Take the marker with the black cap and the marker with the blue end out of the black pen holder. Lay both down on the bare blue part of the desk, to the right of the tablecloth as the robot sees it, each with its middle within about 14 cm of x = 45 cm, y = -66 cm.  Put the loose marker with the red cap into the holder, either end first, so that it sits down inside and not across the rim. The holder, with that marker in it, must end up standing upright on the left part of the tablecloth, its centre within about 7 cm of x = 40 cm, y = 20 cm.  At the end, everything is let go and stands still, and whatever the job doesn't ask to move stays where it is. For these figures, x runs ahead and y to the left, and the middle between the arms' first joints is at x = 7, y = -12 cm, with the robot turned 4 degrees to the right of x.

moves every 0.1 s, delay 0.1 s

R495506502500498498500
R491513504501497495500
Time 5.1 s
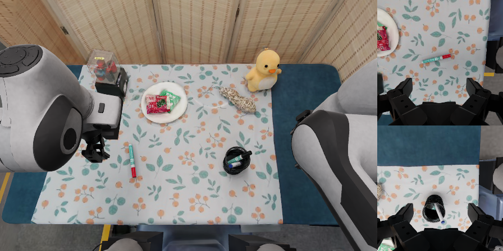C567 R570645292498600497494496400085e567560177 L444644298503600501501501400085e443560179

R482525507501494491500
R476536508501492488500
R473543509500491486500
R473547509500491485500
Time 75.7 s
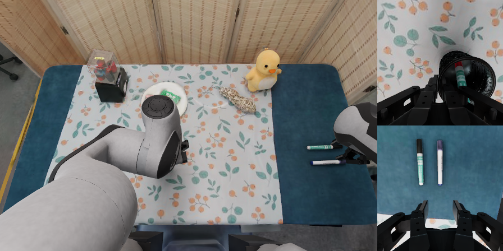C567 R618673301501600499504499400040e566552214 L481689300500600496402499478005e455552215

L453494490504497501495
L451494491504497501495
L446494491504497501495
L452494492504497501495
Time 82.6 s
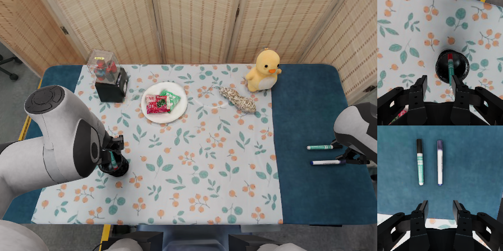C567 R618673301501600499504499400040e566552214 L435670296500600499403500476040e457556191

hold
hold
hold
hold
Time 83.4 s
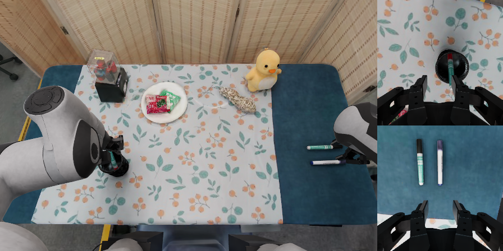C567 R618673301501600499504499400040e566552214 L435670296500600500403500476040e457556190

hold
hold
hold
hold
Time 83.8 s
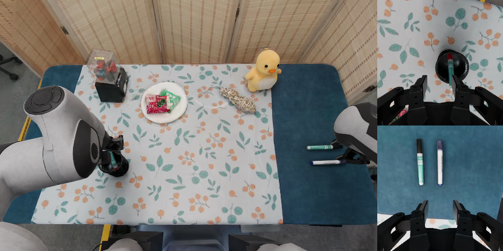C567 R618673301501600499504499400040e566552214 L435670296500600500403500476040e457556190

hold
hold
hold
hold
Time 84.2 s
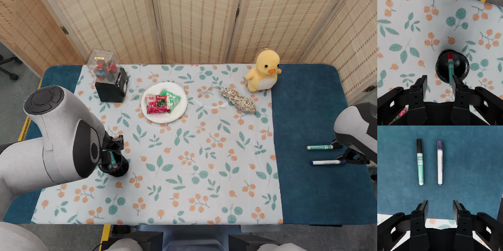C567 R618673301501600499504499400040e566552214 L435670296500600500403500476040e457556190

done
